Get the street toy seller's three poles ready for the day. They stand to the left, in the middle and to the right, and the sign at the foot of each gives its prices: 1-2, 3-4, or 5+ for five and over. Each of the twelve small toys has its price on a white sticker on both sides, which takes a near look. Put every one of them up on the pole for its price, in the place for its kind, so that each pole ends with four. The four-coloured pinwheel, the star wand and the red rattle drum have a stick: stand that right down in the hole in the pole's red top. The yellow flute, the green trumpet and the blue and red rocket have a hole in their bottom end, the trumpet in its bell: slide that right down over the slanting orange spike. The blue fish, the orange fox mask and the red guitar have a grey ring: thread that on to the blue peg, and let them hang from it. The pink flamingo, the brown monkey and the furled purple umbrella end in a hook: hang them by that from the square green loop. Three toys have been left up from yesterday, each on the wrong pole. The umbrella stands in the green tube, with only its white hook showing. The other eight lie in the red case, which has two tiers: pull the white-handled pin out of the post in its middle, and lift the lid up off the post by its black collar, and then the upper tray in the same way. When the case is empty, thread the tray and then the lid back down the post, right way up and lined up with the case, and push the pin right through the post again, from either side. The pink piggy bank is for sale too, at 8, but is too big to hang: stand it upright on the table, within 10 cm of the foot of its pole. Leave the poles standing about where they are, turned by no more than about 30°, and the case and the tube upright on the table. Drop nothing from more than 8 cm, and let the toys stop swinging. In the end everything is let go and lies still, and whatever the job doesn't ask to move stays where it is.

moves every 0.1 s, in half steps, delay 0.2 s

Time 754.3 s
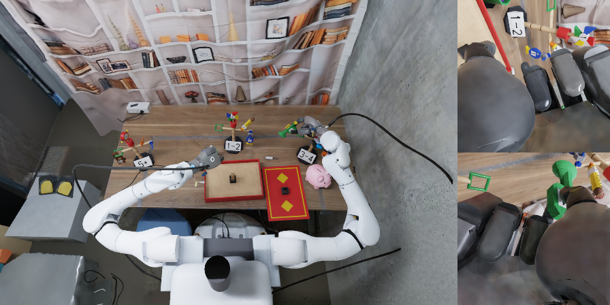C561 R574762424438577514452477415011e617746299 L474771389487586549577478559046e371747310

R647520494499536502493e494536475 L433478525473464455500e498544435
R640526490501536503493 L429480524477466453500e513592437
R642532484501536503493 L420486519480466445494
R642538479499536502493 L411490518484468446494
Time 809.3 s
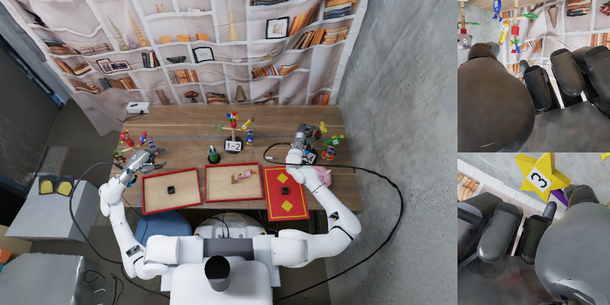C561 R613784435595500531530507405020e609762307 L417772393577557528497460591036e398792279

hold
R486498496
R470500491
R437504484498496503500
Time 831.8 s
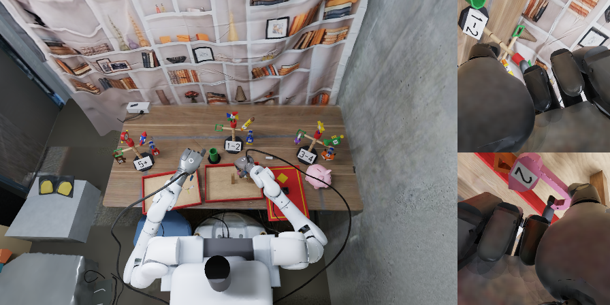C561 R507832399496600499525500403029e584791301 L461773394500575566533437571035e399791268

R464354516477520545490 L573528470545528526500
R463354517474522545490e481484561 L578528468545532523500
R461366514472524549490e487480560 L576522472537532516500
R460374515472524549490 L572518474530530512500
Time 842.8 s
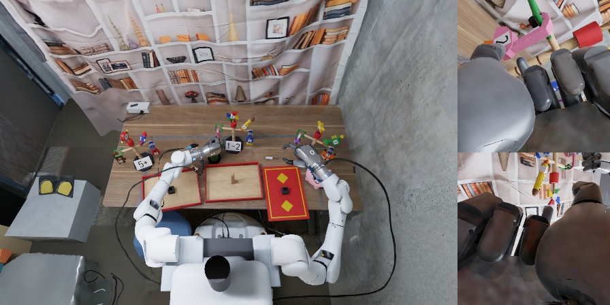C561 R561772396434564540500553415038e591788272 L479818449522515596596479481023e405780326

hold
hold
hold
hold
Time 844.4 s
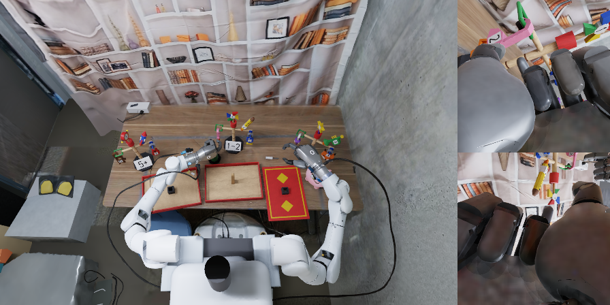C561 R561772396434564540500553415038e591788272 L472811438516523596594468492024e393779313

L431526441461470464507e457486424
L433526440462472467507
L437528438462472467510
L433526440463470465507
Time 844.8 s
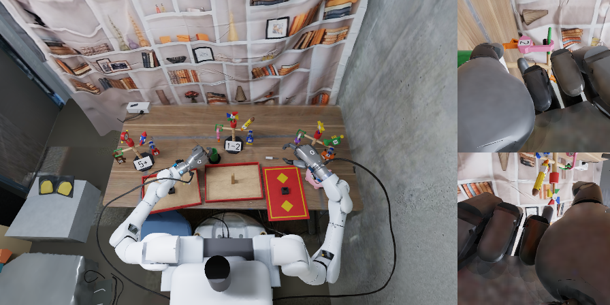C561 R561772396434564540500553415038e591788272 L458816426506547588581446523028e385778297

L432524439461470464508
L431524441461470464506
L430524443462472467509
L430526443462472467507
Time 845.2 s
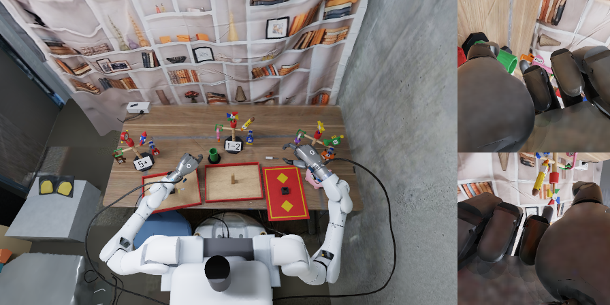C561 R561772396434564540500553415038e591788272 L446821414504569573557438555038e380775283

L428524442462470467509
L430524443463470465507
L430524443463470465509
L427524443463470465507
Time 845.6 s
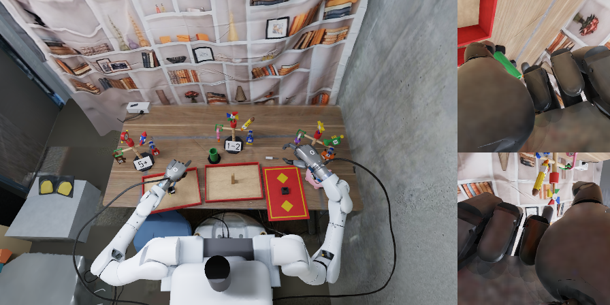C561 R561772396434564540500553415038e591788272 L432826403512584552527447580049e377770271

L427522443463470465505
L427524443460470466500
L424524444460470466500e500480458
L421524445462470467500
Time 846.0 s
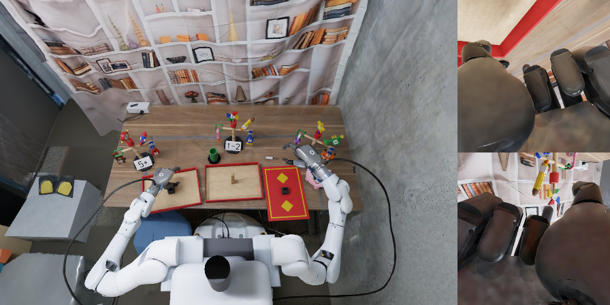C561 R561772396434564540500553415038e591788272 L420830391527591531498468595056e376766260

L429524451466472472500
L440522456471476475500
L457514471480484483500
L467510482487488490500
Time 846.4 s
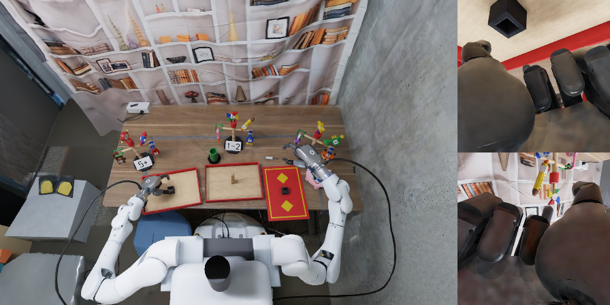C561 R561772396434564540500553415038e591788272 L407835381544589514475497597057e377763254

L482504491494494494500
L489506495
L495504497
L497504498
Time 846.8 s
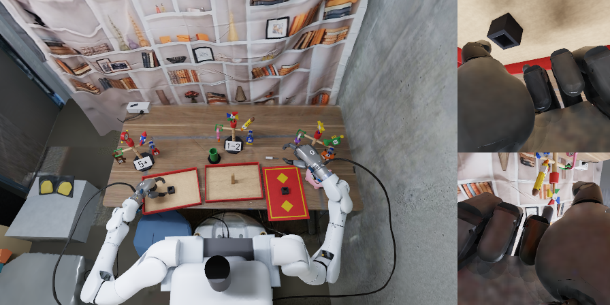C561 R561772396434564540500553415038e591788272 L403836378549586510469506595057e377763252

L498504499
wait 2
L509522501
L518538504
L518534502
L515526502
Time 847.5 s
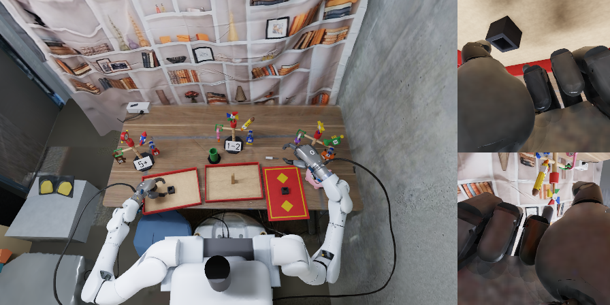C561 R561772396434564540500553415038e591788272 L403838378549586510469506595057e377764252

L511524505
L512524503
L511520502
L510516504
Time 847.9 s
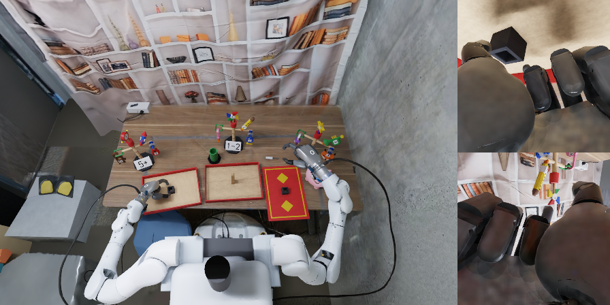C561 R561772396434564540500553415038e591788272 L406844378549586510469507595057e378766254

L508514502
L508514502
L503510502
L502504504502498501492
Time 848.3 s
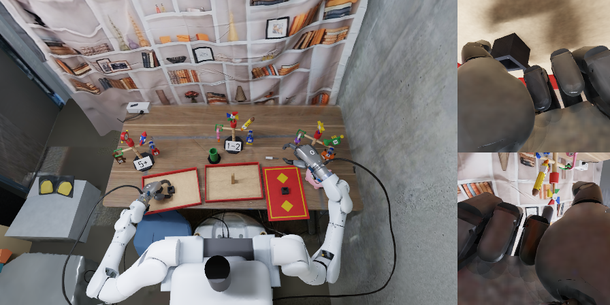C561 R561772396434564540500553415038e591788272 L408847378549586510469507595057e379768255

L501498506502498501492
L505496503500500500486
L507496504500502500490
L504496505500500500460
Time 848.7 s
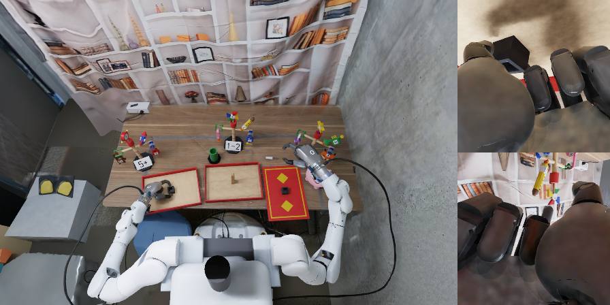C561 R561772396434564540500553415038e591788272 L408848379549587511468507595048e379769255

L502498504500500500461
L502498501500500500468
L502498501500500500468
L502498501500500500468
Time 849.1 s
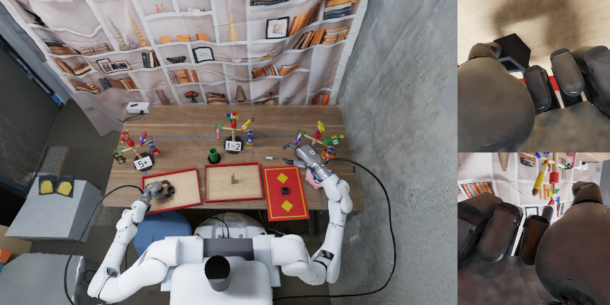C561 R561772396434564540500553415038e591788272 L409848379549586510468507594035e379769255

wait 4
L500490500
L500482500
L499468502
L498460503
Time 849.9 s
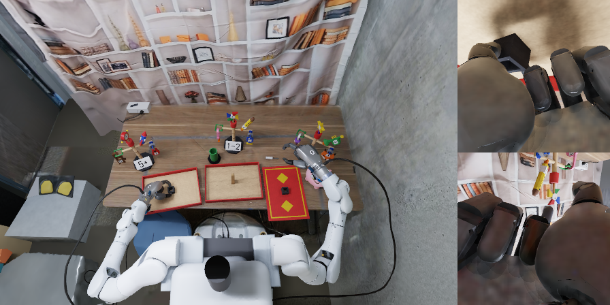C561 R561772396434564540500553415038e591788272 L409847379549586510468507594035e379768255

L498464503
L497474501
L497488498
L497496501
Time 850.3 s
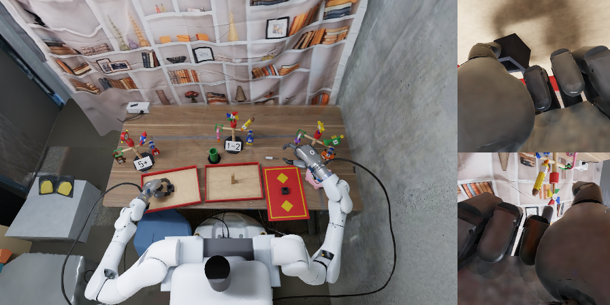C561 R561772396434564540500553415038e591788272 L409840379549586510468507595035e378766254

hold
hold
L508478510500508500490
L520456517500514500490
L537424535503522502490
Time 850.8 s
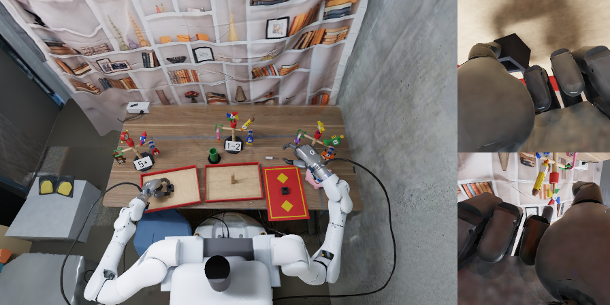C561 R561772396434564540500553415038e591788272 L410839379549586509469508595035e378765254

L555410541504528500490
L570406546504528500490
L576414544503526502490
L592428538502524501490
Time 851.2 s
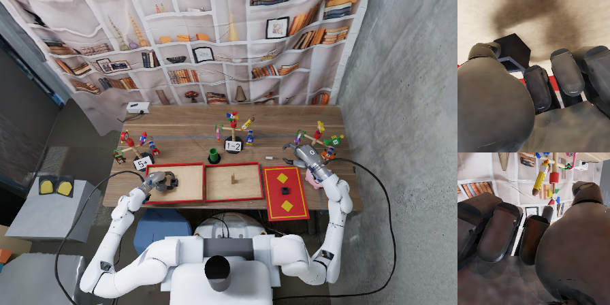C561 R561772396434564540500553415038e591788272 L418826384550586501484508598035e374762262

L598438535502522501490
L607452528500518500490
L611458526500516500490
L617470520501512498490
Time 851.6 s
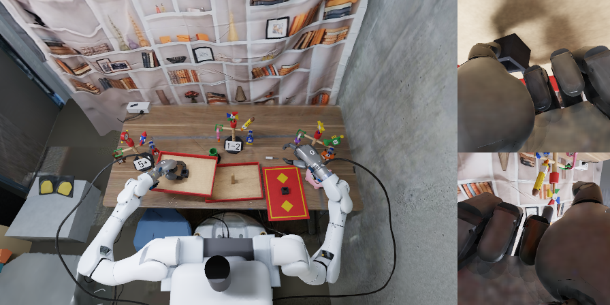C561 R561772396434564540500553415038e591788272 L436812392550587494499507600035e371759275

L619476517503510499490e520536566
L623486510e531552564
L629488509501502498490
L629496500501496498490
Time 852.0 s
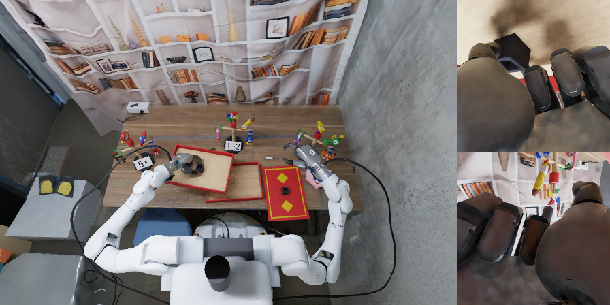C561 R561772396434564540500553415038e591788272 L457808396549587491505507600035e372762289

L632502492499492497490
L627510480499486497490
L621514476499482497490
L598516467498480496490
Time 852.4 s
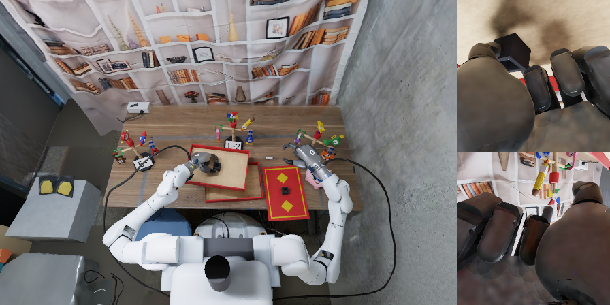C561 R561772396434564540500553415038e591788272 L479808398549587495498507600035e383775300

L577516463498482496490
L547512470498486499490
L533508478498492499490
L515500491
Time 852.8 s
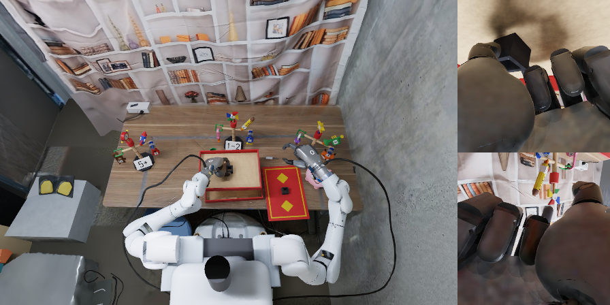C561 R561772396434564540500553415038e591788272 L494811393550587503483507598035e396785307

L509498496
L503496502
L503496502
L503496502
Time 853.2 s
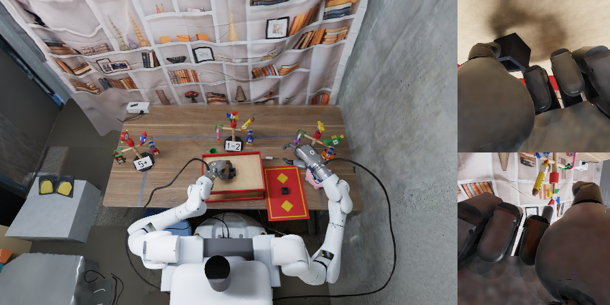C561 R561772396434564540500553415038e591788272 L497812391550587503480508598035e399787308

L501496503
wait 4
L502508501
L503516499503500499490
L501522498
L500522496
L498516499e510514480
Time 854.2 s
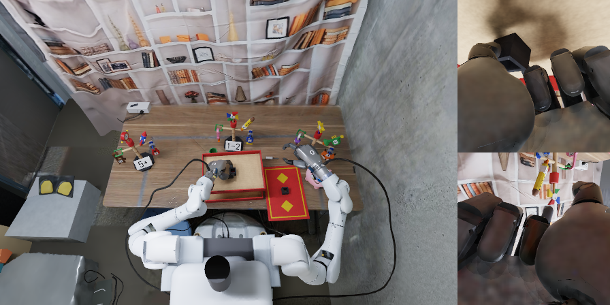C561 R561772396434564540500553415038e591788272 L498813391550586505480506598035e399787307

L500516500e511514479
L498520499
L497518498
L498510499
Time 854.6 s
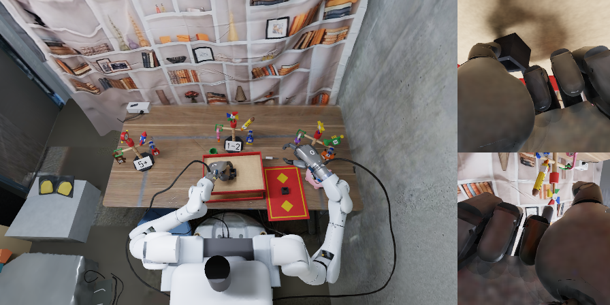C561 R561772396434564540500553415038e591788272 L498816391550586505480506598035e400789303

L498508499
L498508499
L498508499
L498508499
L498508499
L498506499
L498506499
L498506499
L497506501
L497506501
L498506499
L498506499
L498528499
L498550499
L495566497
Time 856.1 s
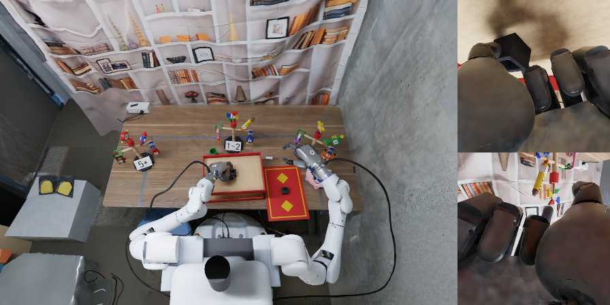C561 R561772396434564540500553415038e591788272 L498817391551586505481505598035e401790302

L498554499
L498534499
L498528499
L498528499
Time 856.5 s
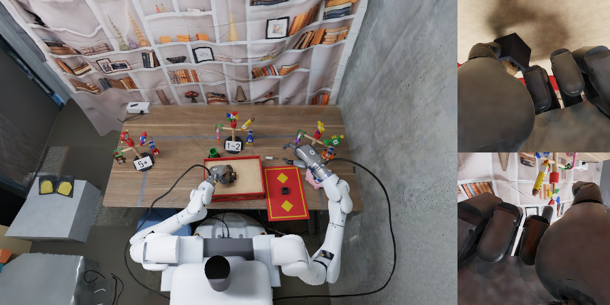C561 R561772396434564540500553415038e591788272 L498828391550586505480506598035e401791297

L499530497
L498522499
L498518499
L500516500
